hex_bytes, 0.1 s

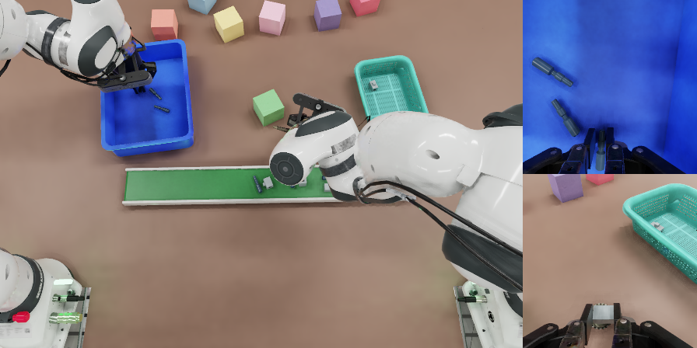R 134 1004 506, 28 71 65, 92 -1 -40, 23. L -353 1017 621, 0 100 0, -98 0 -22, 13. Camera 1038, -2 94 34, 100 2 0

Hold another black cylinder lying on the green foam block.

8127FC7F1800800800FEE800800800800800800D78
